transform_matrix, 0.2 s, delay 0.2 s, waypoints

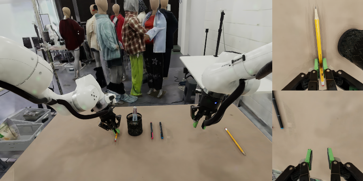R 458 -315 100, 1 25 -97, 0 -97 -25, 31. L 523 92 22, 0 -35 -94, 0 -94 35, 6. Camera -148 -82 579, 90 7 -43, 5 -100 -7
right matrix: 1.000 -0.002 0.008 0.458 -0.004 -0.968 0.251 -0.315 0.007 -0.251 -0.968 0.100; gripper: 0.031
left matrix: 1.000 0.004 0.000 0.523 0.004 -0.939 -0.345 0.092 -0.001 0.345 -0.939 0.022; gripper: 0.006

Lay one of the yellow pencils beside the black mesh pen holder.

right matrix: 1.000 0.004 0.001 0.467 0.004 -0.979 0.206 -0.376 0.001 -0.206 -0.979 0.081
left matrix: 1.000 0.000 0.002 0.524 0.001 -0.938 -0.347 0.089 0.001 0.347 -0.938 0.018; gripper: 0.020
